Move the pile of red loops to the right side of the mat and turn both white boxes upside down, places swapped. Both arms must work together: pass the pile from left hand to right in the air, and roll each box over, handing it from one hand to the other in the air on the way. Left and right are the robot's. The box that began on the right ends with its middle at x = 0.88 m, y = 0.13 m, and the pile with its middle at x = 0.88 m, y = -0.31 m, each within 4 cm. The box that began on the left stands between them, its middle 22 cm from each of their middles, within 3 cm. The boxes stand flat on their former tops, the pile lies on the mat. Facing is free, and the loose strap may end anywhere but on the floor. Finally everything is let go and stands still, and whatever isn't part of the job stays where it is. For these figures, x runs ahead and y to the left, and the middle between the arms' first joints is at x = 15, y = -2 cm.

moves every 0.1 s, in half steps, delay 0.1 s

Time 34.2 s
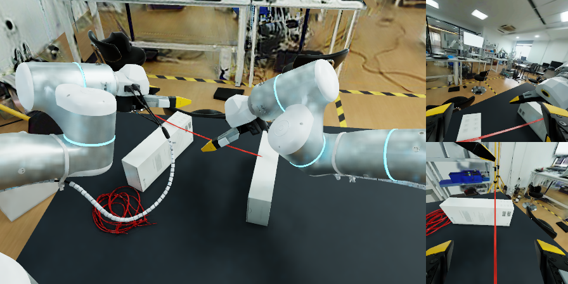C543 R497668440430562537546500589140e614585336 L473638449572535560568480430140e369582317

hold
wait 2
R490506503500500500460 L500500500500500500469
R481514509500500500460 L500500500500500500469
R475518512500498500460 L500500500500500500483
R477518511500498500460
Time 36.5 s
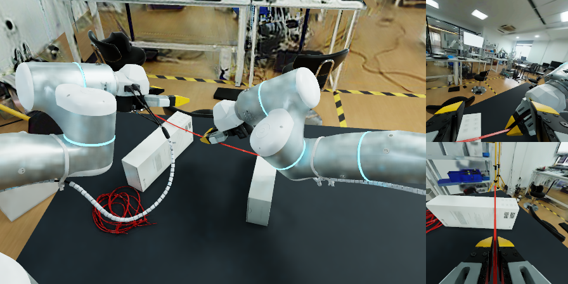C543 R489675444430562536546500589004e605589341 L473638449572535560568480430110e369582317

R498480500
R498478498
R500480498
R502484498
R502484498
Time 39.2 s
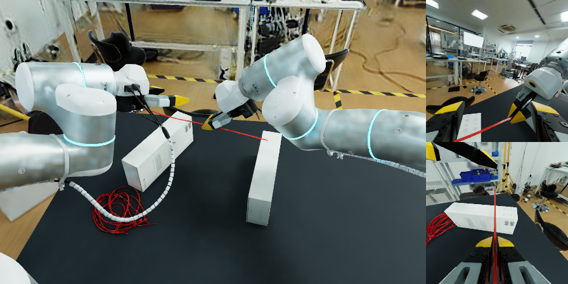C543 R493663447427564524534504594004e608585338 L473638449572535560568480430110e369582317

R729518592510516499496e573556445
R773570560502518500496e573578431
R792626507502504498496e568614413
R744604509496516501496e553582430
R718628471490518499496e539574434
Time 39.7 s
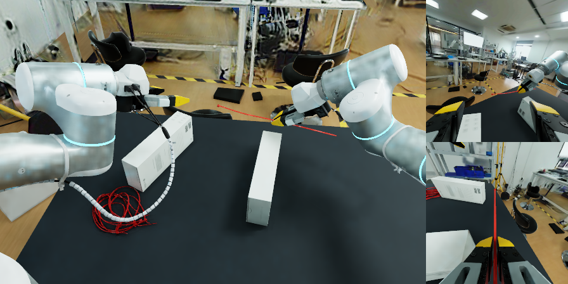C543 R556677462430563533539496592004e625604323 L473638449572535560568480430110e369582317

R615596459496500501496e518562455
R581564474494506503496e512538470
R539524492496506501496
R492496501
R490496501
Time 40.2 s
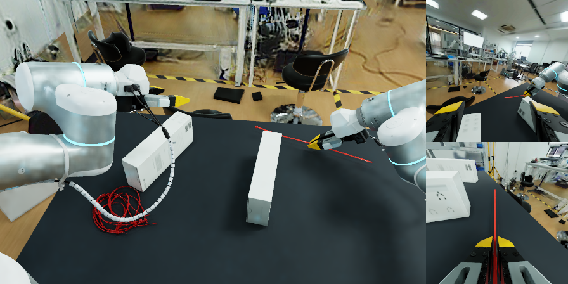C543 R580693457431564533543500590004e630615314 L473638449572535560568480430110e369582317

R496498499
R496500499
hold
hold
hold
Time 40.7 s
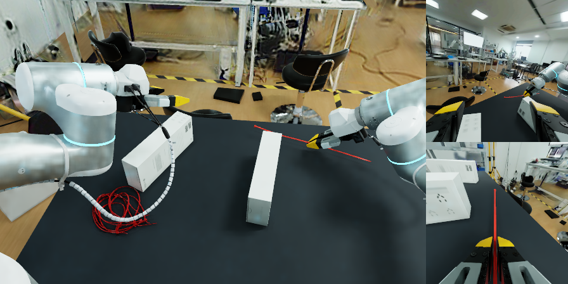C543 R579693457431564533543500590004e630615314 L473638449572535560568480430110e369582317

R500512498
R499522496
R503520495
R506514497
R508512499
R508512497502500500526
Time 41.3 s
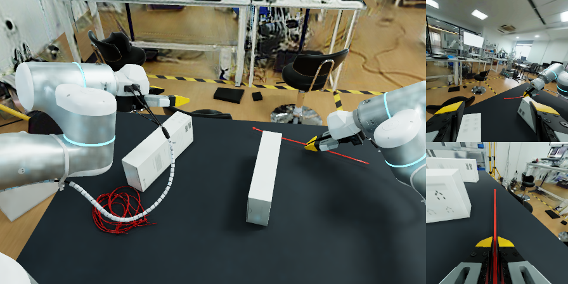C543 R578695457430564533542500591004e629616314 L473638449572535560568480430110e369582317

R508508499500500500526
R506506497500500500518
R504502499
hold
hold
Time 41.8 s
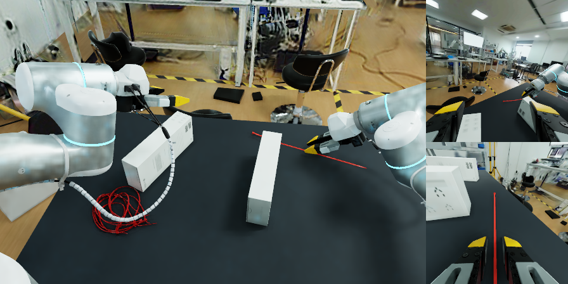C543 R579696456430564533542499591028e629617314 L473638449572535560568480430110e369582317

hold
R502490500500500500540
R500478500500500500540
R498468502500500500540
R498466500500500500540
R498466500500500500535
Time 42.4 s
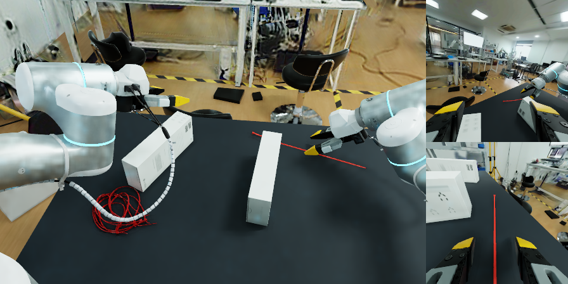C543 R579693456431564533542499591082e630615314 L473638449572535560568480430110e369582317

R498466500500500502519
R498466500500500502506
R500470500
R500482500
R498492500
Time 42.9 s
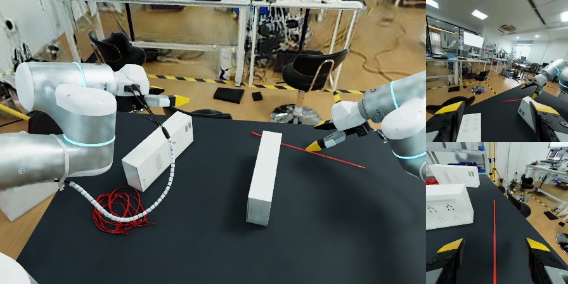C543 R579685456431564533542499591109e632611313 L473638449572535560568480430110e369582317

hold
hold
L505506495495500497500e500502500
L520522481484502486500e498510498
L539542460470506474500e497522494
L550558440457508466500e495534493
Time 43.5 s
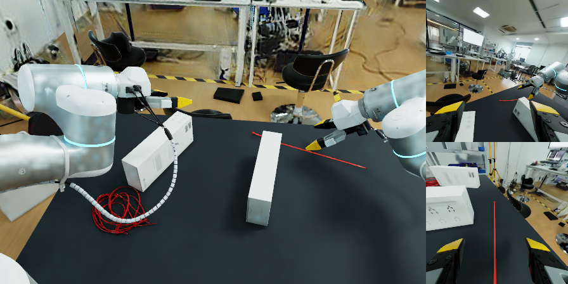C543 R579685456430564533542499591109e632611313 L477640446576535556565469431110e369584317

L556564425444510460500e495542491
L558562413437512455500e496546488
L557554407433512455500e496548488
L557540401431514455500e498550488
L549526404434516459500e498548488
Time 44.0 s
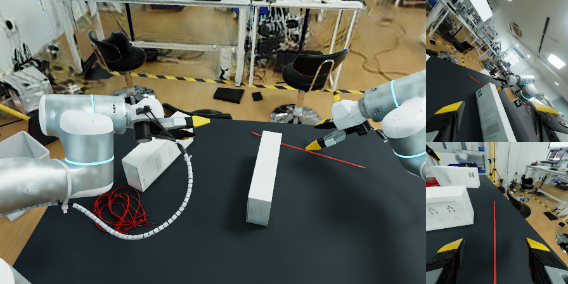C543 R579685456430564533542499591109e632611313 L495651423593523529534415459110e368594315

L536516414438516464500e500544488
L524508430449514471500e501538490
L517504449462512477500e501528492
L508504471478506487500e501518496
L501506490492502497500e499508496
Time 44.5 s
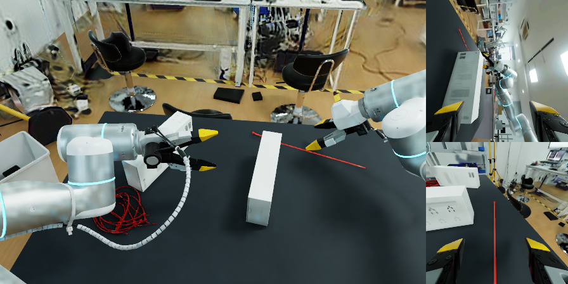C543 R579685456430564533542499591109e632611313 L504652404600505509505400500110e369603313

hold
hold
hold
hold
R487490496503490493500e503488504
R450464479515464478500e505460507
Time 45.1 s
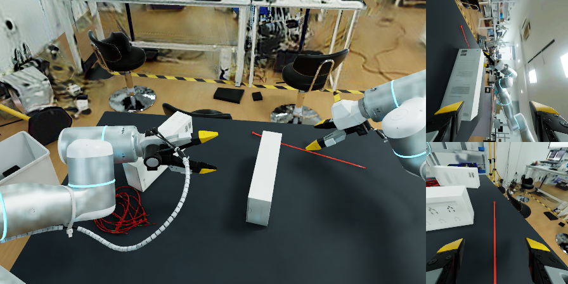C543 R579685456430564532541499591109e633609314 L504653404600504508504400502110e369604313

R399432458528430458500e508426515
R352414428536398442500e502396526
R334418401539378432500e492378531
R347444376536372426500e482374531
R372472369528374427500e472382530
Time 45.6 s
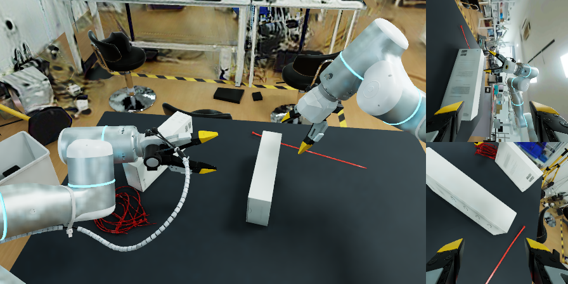C543 R554671438455589505456473585109e633588317 L504653404600504508504400502110e369604312

R405492376519386435500e466398527
R437500402513412448500e467422523
R467504438508448469500e478454513
R484502476502478488500e491482505
hold
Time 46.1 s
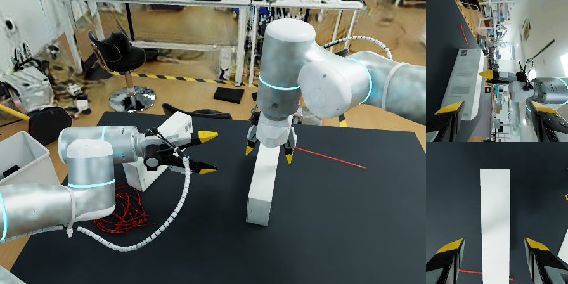C543 R538670414499600499403500525109e627567323 L504653404600504508504400502110e369604312

hold
hold
hold
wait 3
R500512500
R500524500
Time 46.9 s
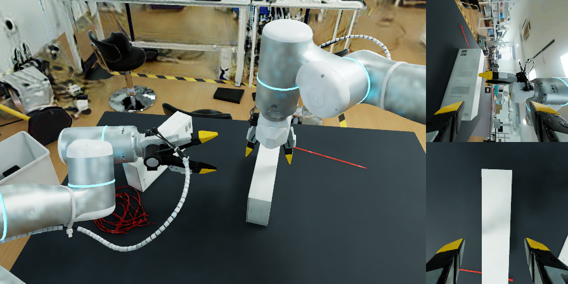C543 R537670415500600499403500523109e626567323 L504653404600504508504400502110e369604312

R502534498
R502534498
R500532498
R500532498500502500500
R500530498
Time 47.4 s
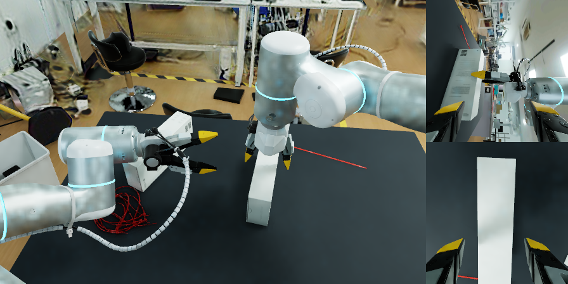C543 R537677415500600500403500523109e625569325 L504653404600504508504400502110e369604312

R502528498
R502518500
R502512500
R500510500
R500508498500500500460
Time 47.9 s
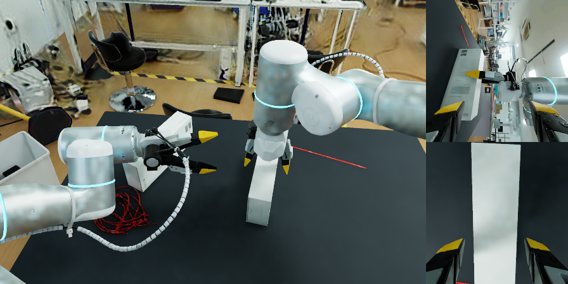C543 R537682415500600500403500524109e625570325 L504653404600504508504400502110e369604312

R500504498500500500460
R500502498500500500460
R500502498500500500463
R500502498500500500466
R500502498500500500466
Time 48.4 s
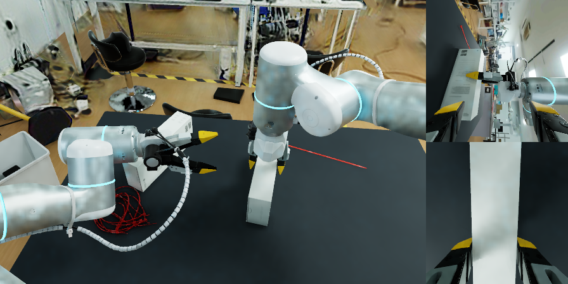C543 R537682415500600500403500524074e624570326 L504653404600504508504400502110e369604312

R500502498500500500466
R500490498
R500478498
R500466500
R497460505
R494462503
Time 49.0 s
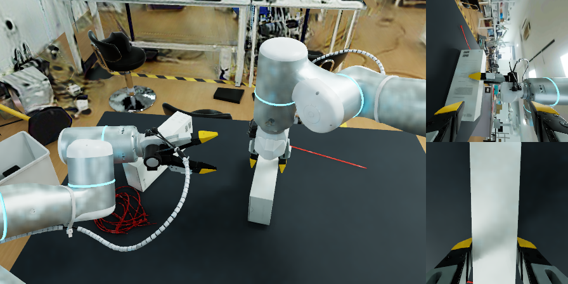C543 R538680414501600499403501523074e625569325 L504653404600504508504400502110e369604312

R494464503
R494476503
R496488503
R498494500
R498494500
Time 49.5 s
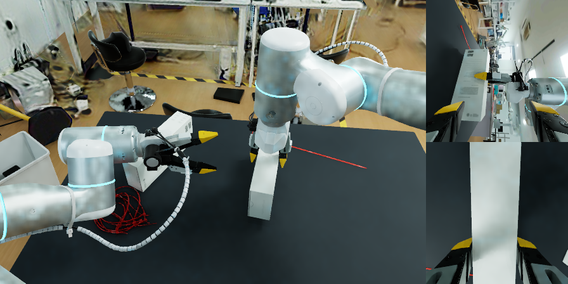C543 R538674415501600500403501524074e626568324 L504653404600504508504400502110e369604312

R498494500
R498494500
R498494502
R498496502
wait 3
R498496500499500504490e505506495
R495490497496498515490e522520483
R495482493494496527490e541540464
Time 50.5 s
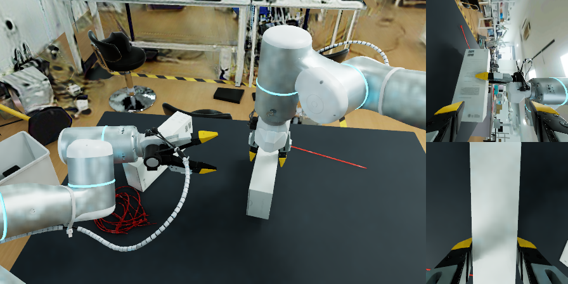C543 R536673415497600499403498523074e628570322 L504653404600504508504400502110e369604312

R500476488492496542490e559564445
R498470484492494554490e566588428
R495468479493492564490e564614414
R490468475494492572490e555638405
R490470473499496579490e538656396
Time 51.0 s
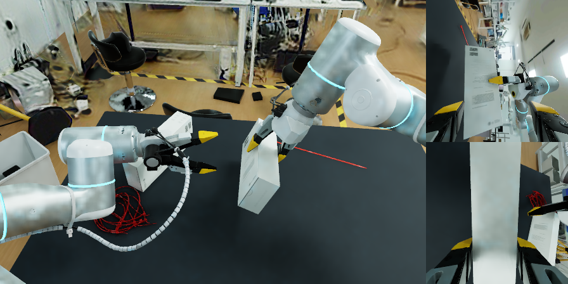C543 R531663411453588491412454514074e640591307 L504653404600504508504400502110e369604312

R490474471504498582490e517666391
R487482467506500584490e492668390
R483484468508504582490e469664397
R486492470507508574490e452650404
R486496472507510566490e443628413
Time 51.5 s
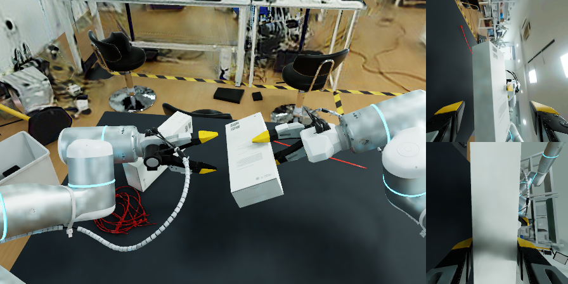C543 R527653405406533495467406506074e640630281 L504653404600504508504400502110e369604312

R486500476508510555490e441602430
R487502480504508542490e450574449
R488504486501504524490e467542470
R493502493501500508490e486516490
R495498497
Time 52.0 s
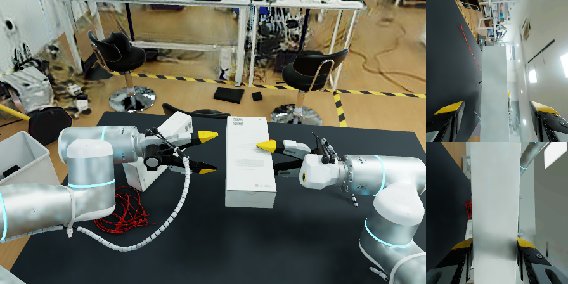C543 R525653401400497503504400502074e629652267 L504653404600504508504400502110e369604312

R496496499
R494496499
R493496497
R493496497
R496496499
R496496499
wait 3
R488500500 L512504498
R476500499 L522506497498500498500
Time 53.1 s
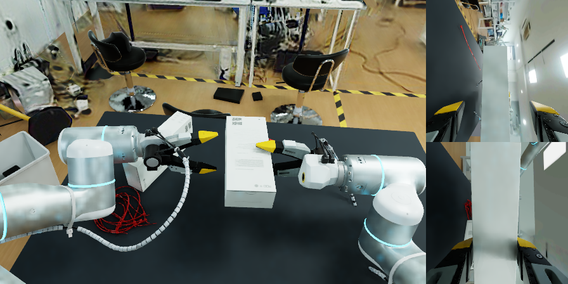C543 R524653401400496502504400502074e629652267 L504653404600504508504400502110e369604313

R475500497 L525506494
R477500497 L525502494
R480500501 L526500496
R476500499 L528498496
R478498499 L526498496
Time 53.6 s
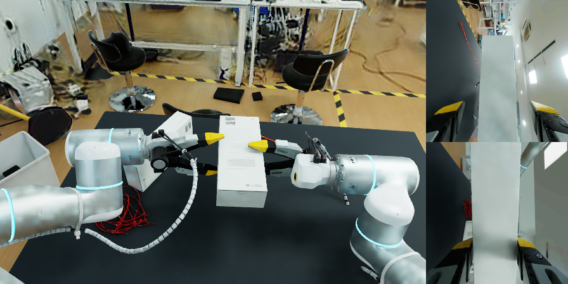C543 R519653401400496502504400502074e627653268 L508654404600504508504400503110e370606314

R488500500 L516498498500502500460
L508498497500502500460
L504500497500500500460
L500500500500500500464
L502500500500500500465
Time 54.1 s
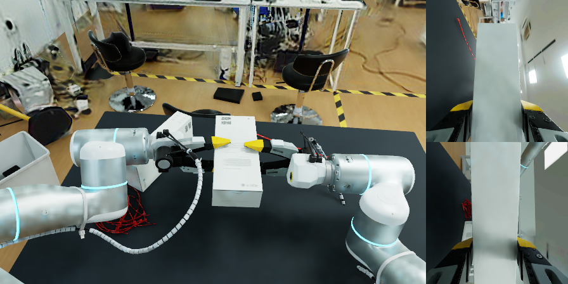C543 R517652401400496502504400502074e626654269 L511654403600504508503400503076e371607316

L502500500500500500465
hold
R500500500500500500526
R500500500500500500526
R500502500500500500521
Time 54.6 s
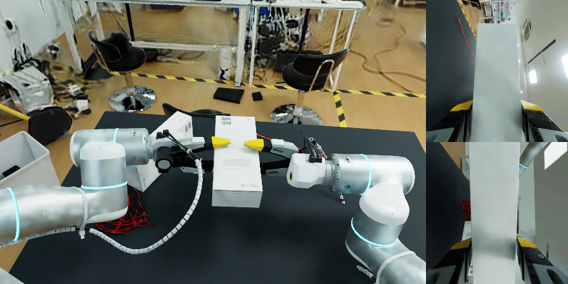C543 R517652401400496502504400501087e626654269 L511654403600504508504400503076e371607316

R502506500 L502496500
R502506500 L500496500
R502506500 L500496500
R502506500 L500496500
R512498500500502500511 L490490501
R520490499500502500511 L482484501
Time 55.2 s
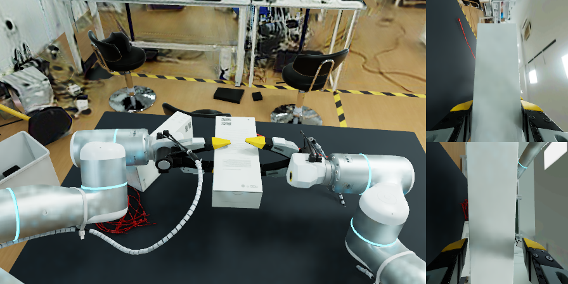C543 R517652401400496502504400501101e627654269 L511654403600504508503400503076e371607315

R526482500500500500506 L472482502
R528478500 L470482502
R527480502 L470482502
R520484501 L478488503
R510490501 L488494502
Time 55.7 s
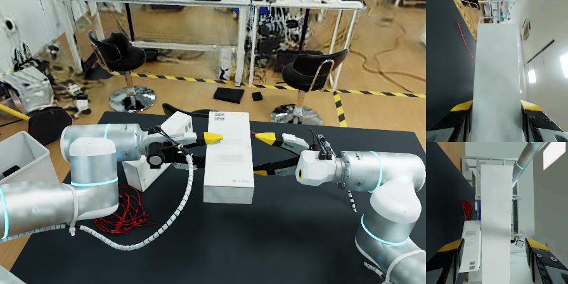C543 R522650401400496502504400502109e629652268 L506650403600503507503400503076e369604313

R502494500 L494498501
R500494500
R500496500
hold
hold
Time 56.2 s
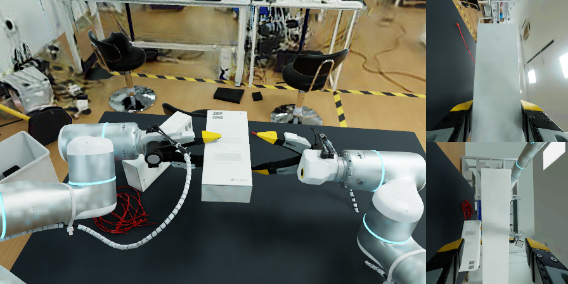C543 R523649401400496502504400502109e629652267 L505649403600503508503400503076e368603312

hold
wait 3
L498500500500502502490e500492502
L496498501502504512490e499472508
L490498501503506524490e500442516
L490492499505510534490e503414524
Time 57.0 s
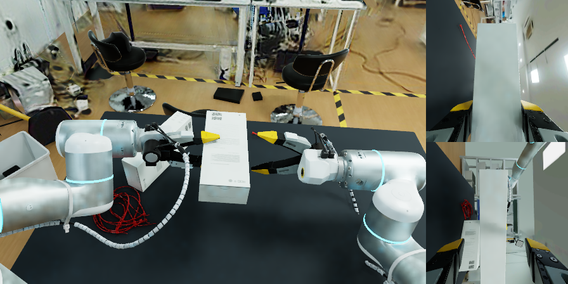C543 R523648401400496502504400502109e629652267 L503650403599510506509401503076e368598313

L490492497504512544490e510390531
L492494497507512551490e523372535
L491498495508514557490e538358537
L495506491509514561490e554352541
L493514491511514565490e572350540
